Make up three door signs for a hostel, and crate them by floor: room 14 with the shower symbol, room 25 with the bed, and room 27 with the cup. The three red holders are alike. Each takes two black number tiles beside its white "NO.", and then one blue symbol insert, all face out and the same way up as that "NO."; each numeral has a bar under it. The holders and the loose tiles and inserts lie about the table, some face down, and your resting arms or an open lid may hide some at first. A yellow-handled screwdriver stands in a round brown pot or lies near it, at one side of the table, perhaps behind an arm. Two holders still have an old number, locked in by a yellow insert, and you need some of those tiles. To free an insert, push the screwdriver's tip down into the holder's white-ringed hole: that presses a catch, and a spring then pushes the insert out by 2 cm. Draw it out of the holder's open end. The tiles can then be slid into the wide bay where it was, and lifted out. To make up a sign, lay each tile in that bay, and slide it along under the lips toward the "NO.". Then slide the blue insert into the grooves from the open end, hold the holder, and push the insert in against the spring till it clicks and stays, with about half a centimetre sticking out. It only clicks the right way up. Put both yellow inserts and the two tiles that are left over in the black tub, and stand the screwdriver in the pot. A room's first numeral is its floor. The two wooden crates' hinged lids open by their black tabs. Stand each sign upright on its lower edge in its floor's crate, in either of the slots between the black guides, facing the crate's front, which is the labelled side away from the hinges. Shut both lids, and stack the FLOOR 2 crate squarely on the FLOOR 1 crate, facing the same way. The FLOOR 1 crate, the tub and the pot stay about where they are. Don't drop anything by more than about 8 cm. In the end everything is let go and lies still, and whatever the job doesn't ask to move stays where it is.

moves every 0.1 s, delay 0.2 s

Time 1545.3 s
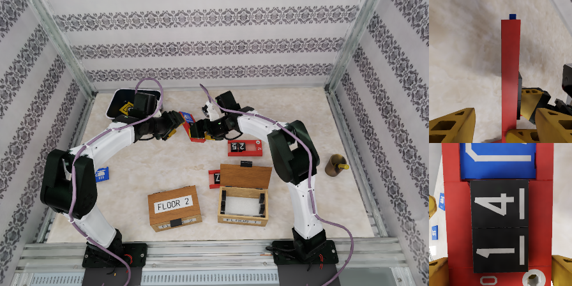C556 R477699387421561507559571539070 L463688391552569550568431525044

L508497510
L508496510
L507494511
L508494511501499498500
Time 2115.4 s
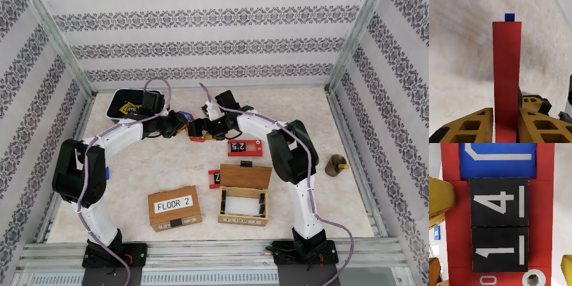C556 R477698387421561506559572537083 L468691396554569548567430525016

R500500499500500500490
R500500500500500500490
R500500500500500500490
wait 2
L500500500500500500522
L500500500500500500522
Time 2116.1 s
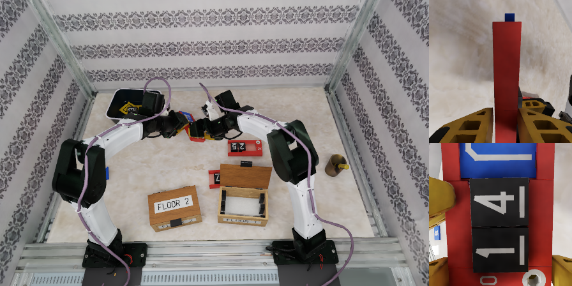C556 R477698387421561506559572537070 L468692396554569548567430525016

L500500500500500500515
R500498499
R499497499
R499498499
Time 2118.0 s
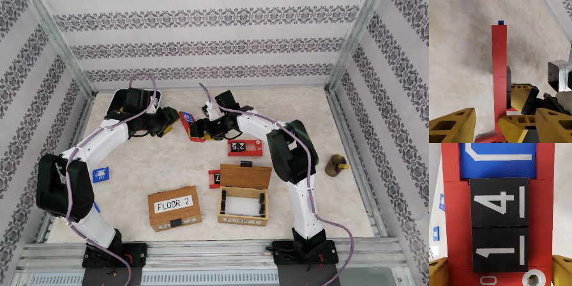C556 R477699387421562506559572537070 L460681390553568550567430524044

R500498499 L502509503
L502509503
L502509503
R500498499 L502509503
L502509503
L502509503
L501507502
L500503502
L499500502
L499500502
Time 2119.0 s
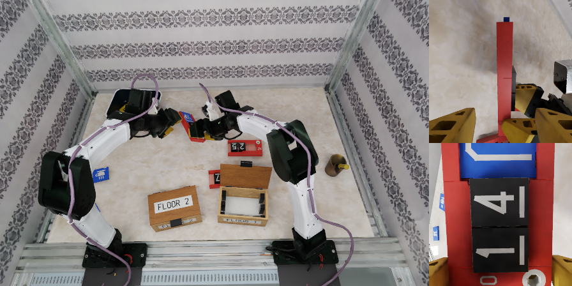C556 R477699387421562506559572537070 L461683390553570548568431525044

hold
hold
hold
hold
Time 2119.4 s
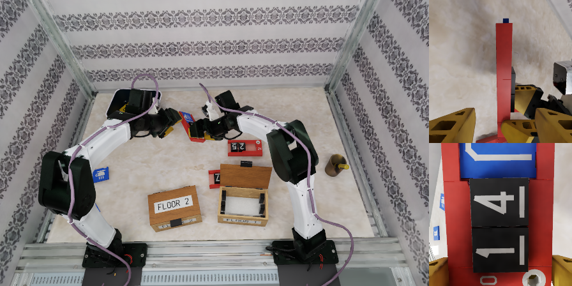C556 R477699387421561506559572537070 L461683391553569549567431525044

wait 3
L505502505502500499500
L511506510503500498500
L514511512
L512514510500500498500
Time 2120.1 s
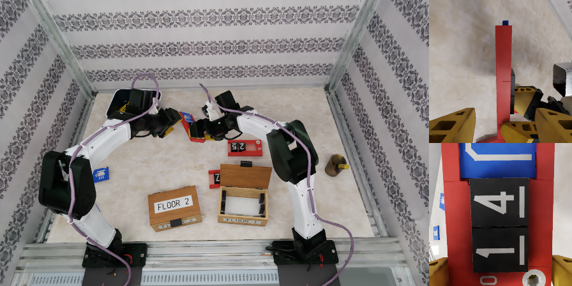C556 R477699387421561506559572537070 L462684392553569550567430525044

L509513508
L506509507
L505504505
L504503504
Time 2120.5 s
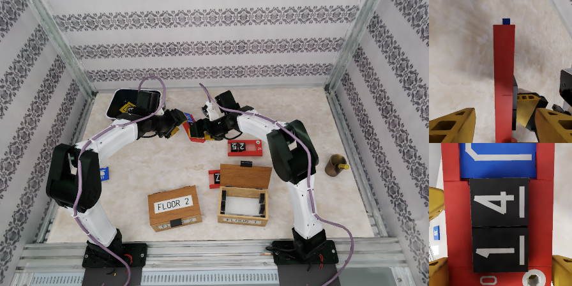C556 R477699387421561506559572537070 L466689394554569549566430525044

L504504504500501500500
L504507504
L505508504
L505503504
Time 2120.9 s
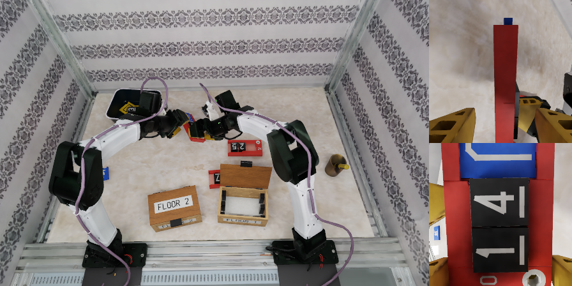C556 R477699387421561506559572537070 L467691395554569548566430526044

L504498504
L502496504
L501496503
L501496503
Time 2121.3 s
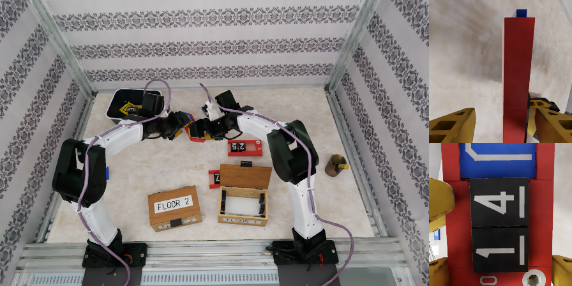C556 R477699387421561506559572537070 L468693395554569547567430526044

L500497503
L501497502
L500497502
L500497502
L500497502
L500497502
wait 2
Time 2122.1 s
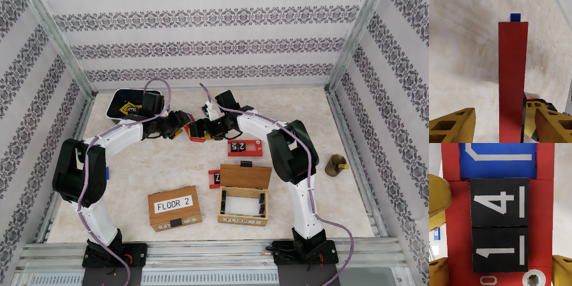C556 R477699387421561506559572537070 L468692396554569548567430525044

hold
hold
L500501499499500500464
L500501499499500500464
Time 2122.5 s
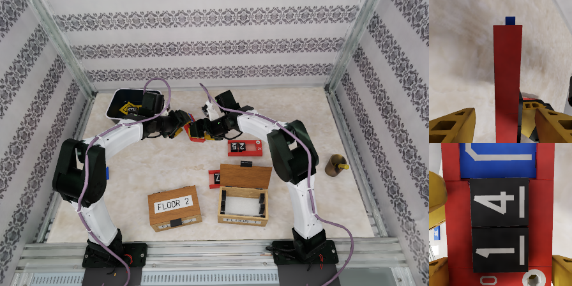C556 R477699387421561506559572537070 L468692396554568549567430525044

L500501499499500500482
L499501499499500501493
L499501499499500501493
L499501499499500501493
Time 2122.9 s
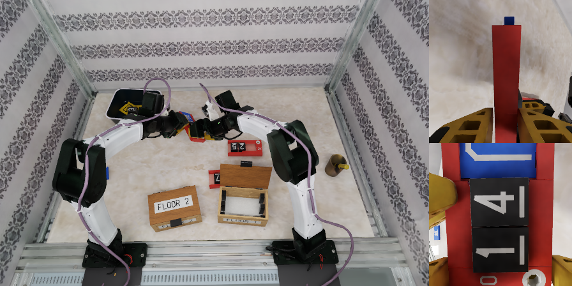C556 R477699387421561506559572537070 L468692396555568548566429525016

hold
hold
R500500501500500500522
R500501501500500500522
R500501501500500499515
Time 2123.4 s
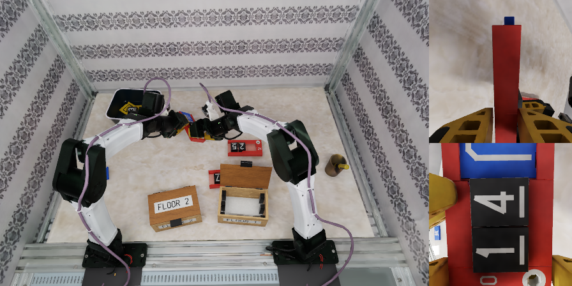C556 R477698387421561506558572537075 L468692396554569548567430525016

R500502501 L502495501
R500502501 L503493502503500498490
R500502502 L503492502503500498490
R509499499498500498500 L502493502503500498490
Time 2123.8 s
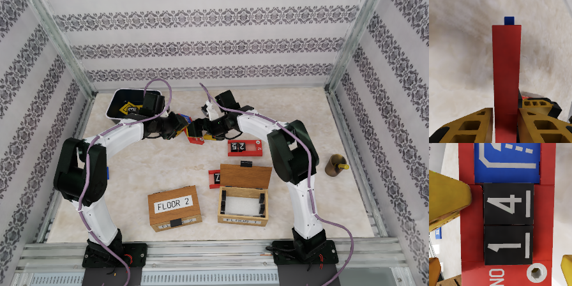C556 R477698387421561505558572538090 L467694396552571547568432528016

R518496496497499498500 L502493502503501498490
R528488496497500498500 L502493502503501498490
R532481496 L502494502503501498490
R533480497 L502495501
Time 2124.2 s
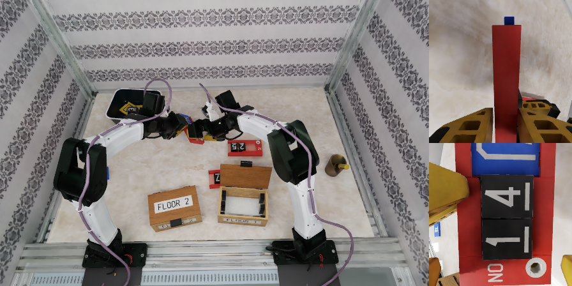C556 R479698385422562503558572538090 L467694396552571547568432527016

R526488495497501498500 L501496499
R520497495496501498500 L501498498
R517502496495502497500 L500499497
R515503498496503498500 L500499497
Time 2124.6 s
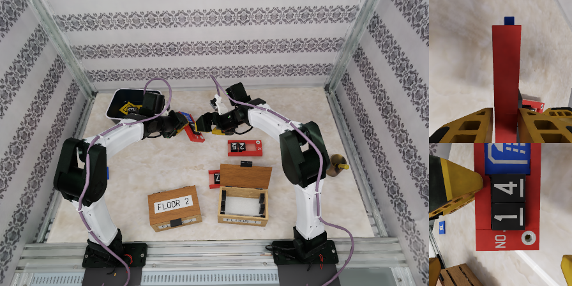C556 R486690387421561507559571539090 L468693397553569549567430525016

R510504498496502498500 L500500497
R505505498497502499500 L500499497
R502509497497501498500 L499499497
R500511498496501498500 L499499498
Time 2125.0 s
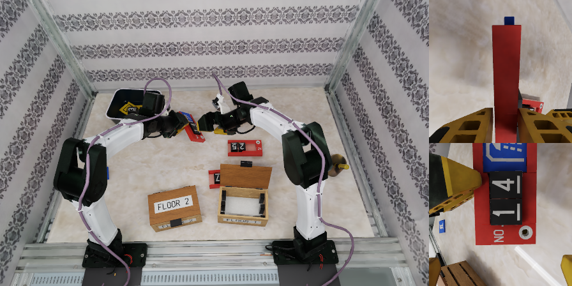C556 R487689387422562507559571539090 L468693397554569549567430525016

R498513498496501498500
R497513498497501498500
R498513498497501498500
R499513500496502498500
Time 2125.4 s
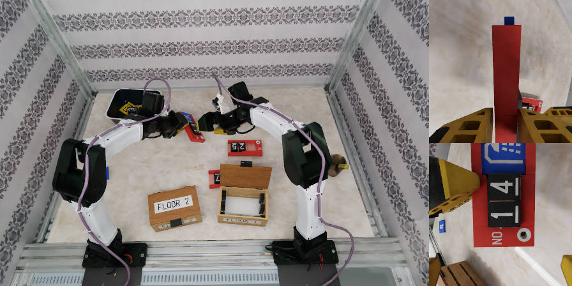C556 R487689386422562506559571539090 L468692396554569549567430525016

R501513501496502498500
R502513501496503498500
R502513501497503498500
R502513501497502498500
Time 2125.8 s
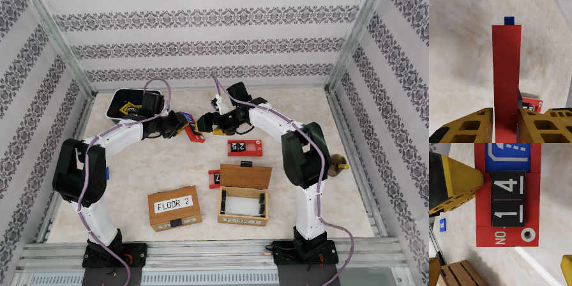C556 R486689386422562506559571539090 L468692396554569549567430525016

R502513501498502498500
R502512501
R501511501
R501509501
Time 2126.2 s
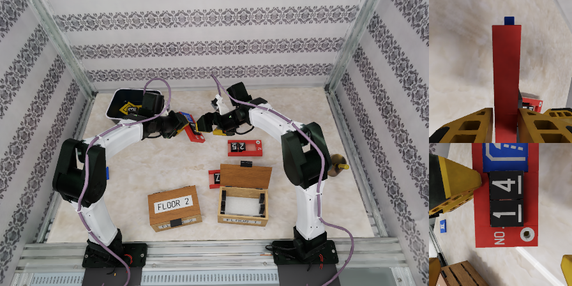C556 R487689386422562506560571537090 L468692396554569549567430525016

R500506501
R500506501
R500505500
R500503500
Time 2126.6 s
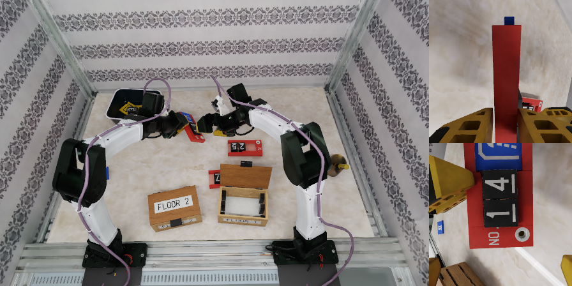C556 R487691386423563507561571536090 L468692396554569549567430525016

hold
hold
hold
R493502502501499502500
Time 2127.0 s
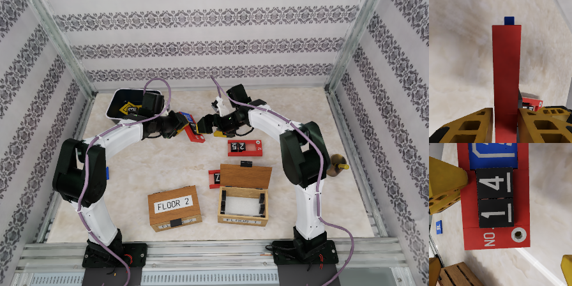C556 R487692386423563506561571536090 L468692396554569549567430525016

R486504505501499503500
R481508505
R480508503
R482503503
R485498505502500502500
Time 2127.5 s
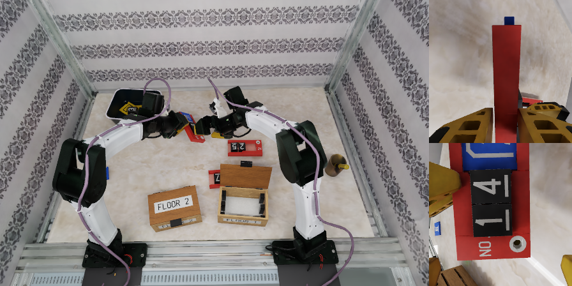C556 R484696386422563505560571536090 L468692396554569549567430525016

R489496506503500502500
R491497506
R491496506
R490497505502500501500
